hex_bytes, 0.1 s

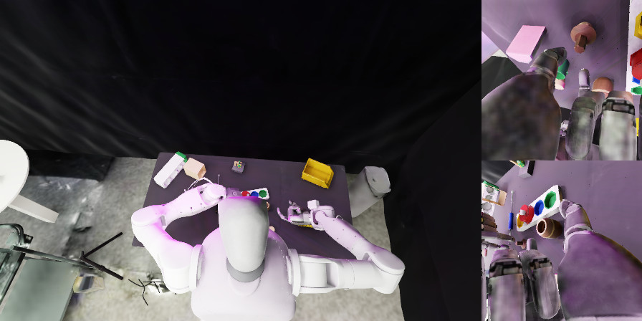R 218 1231 437, -49 26 83, 86 2 50, 61, tips -52 -61 200, -50 -135 201, -25 -78 97, -4 -80 91, 14 -84 82. L -23 1293 429, 13 97 -23, 87 0 50, 31, tips -43 82 193, -43 123 194, -22 83 95, -3 85 90, 15 90 78. Camera 1357, -1 87 50, 100 1 0

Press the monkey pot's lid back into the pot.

8008008008008008005648008008008008008008008008008008008008008008007FC8077FC800800800A4C800800800800800800800800800800800800800800800
